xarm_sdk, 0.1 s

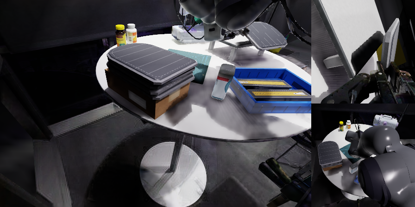R 640 -136 134, -6 -92 -38, -42 -32 85, 16. Camera 289 508 273, 64 -44 -63, -54 -84 4
arm.set_servo_cartesian([640.0, -136.4, 134.0, 114.1, -21.3, -13.3])
arm.set_gripper_position(154)

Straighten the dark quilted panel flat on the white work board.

arm.set_servo_cartesian([682.2, -148.3, 143.6, 114.6, -10.3, -14.3])
arm.set_gripper_position(0)
